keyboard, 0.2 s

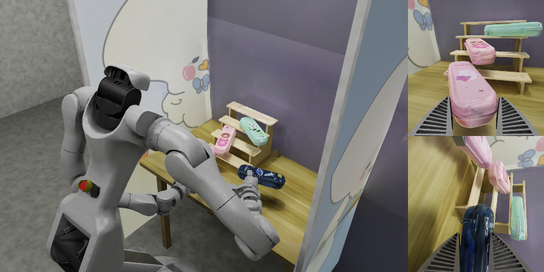R 205 1091 1262, 12 35 93, 4 -94 35, 47. L -7 1136 1352, 46 24 85, 88 2 -48, 76. Base. Camera 1215, 0 56 83, 100 0 0

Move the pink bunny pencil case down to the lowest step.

R> x10 L> d17 w20 x11
